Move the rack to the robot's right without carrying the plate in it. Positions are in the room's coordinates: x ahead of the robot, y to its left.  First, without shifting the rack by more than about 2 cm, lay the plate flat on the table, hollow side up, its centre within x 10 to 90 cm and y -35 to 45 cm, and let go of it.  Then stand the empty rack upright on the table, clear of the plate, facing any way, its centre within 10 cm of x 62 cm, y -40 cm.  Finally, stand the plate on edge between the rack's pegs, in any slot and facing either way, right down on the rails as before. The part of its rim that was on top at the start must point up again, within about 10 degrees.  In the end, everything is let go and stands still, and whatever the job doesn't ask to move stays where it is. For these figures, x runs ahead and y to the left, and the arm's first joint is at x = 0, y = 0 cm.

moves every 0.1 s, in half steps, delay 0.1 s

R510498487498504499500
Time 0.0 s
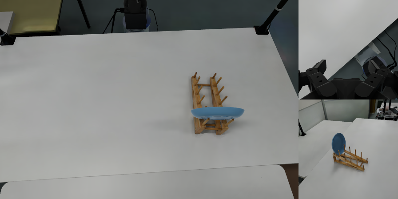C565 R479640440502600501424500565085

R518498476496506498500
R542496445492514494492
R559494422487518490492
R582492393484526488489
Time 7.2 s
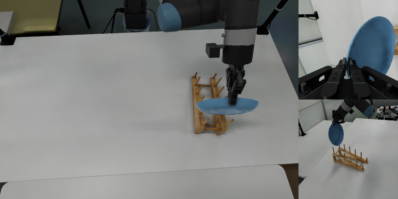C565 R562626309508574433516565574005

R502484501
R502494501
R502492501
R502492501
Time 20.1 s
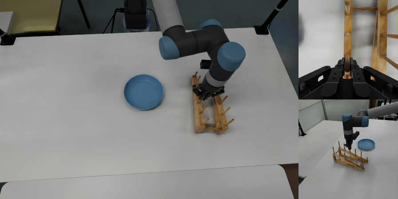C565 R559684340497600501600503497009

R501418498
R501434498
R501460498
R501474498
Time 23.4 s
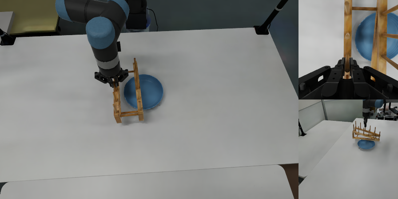C565 R461670347497600499599503514009

R349506514501494498491
R349506514502492501491
R349508514502492501491
R349508514502492501491
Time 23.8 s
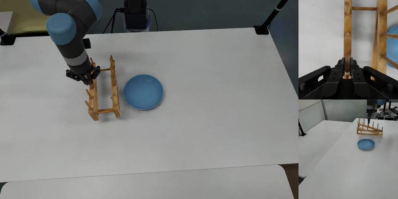C565 R434670349497600499598503519009

R349510514501494498491
R350510513501494498491
R347512514503494499491
R352516514503492499491
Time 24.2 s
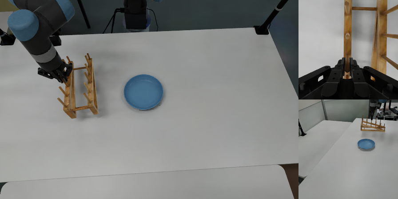C565 R407669351497600498597503523009

R356520513503492499491
R372534512
R384544511
R411558511
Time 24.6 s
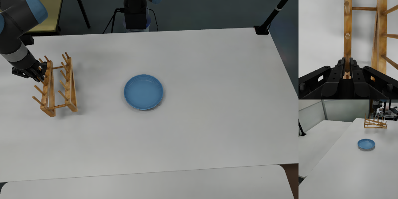C565 R383672353497600499596503527009

R429564508
R459560507
R473552505
R489536504
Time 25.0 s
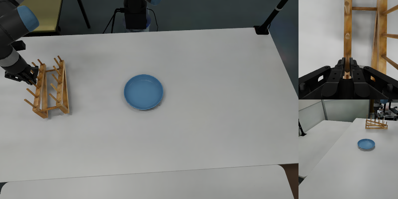C565 R372680354497600499596503527009

R494530504
R498522504
R498518504
R497516505
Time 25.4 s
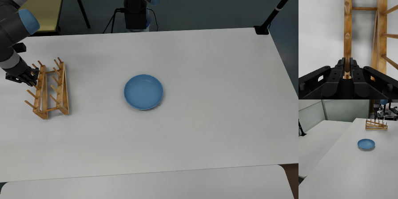C565 R371682354497600499596503527009

R497516505
R498516504
R499512502
R499506502
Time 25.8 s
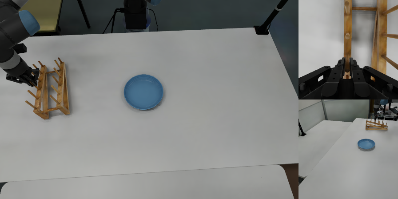C565 R371684354497600499596503527009

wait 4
R500502500
R500504500
R500506500
R500506500
R500506500
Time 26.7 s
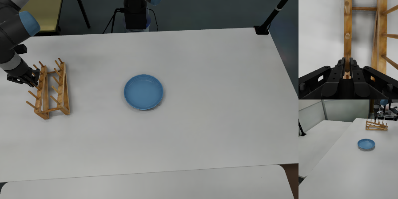C565 R371685354498600500596502527009

R500506500
R500506500
R500506500
R500506500
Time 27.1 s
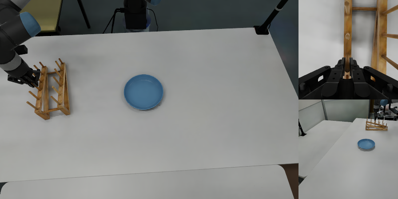C565 R371686354498600500596502527009

R500500500
hold
hold
hold
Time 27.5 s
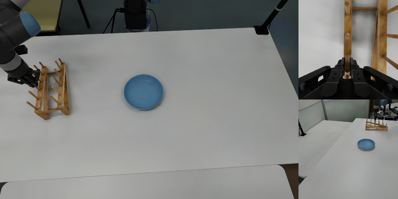C565 R371686354498600499596503527009

hold
R500500500500500500527
R500498500500500500527
R500498500500500500527
